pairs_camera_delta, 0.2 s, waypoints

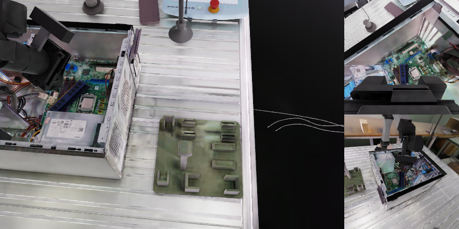R -295 -83 670, 22 -4 98, 79 59 -15, 28. Camera 676, -2 -45 -89

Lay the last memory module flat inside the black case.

position x=+2 y=+10 z=-3 rotation rx=-2.7 ry=+0.4 rz=-0.8 grip=+1
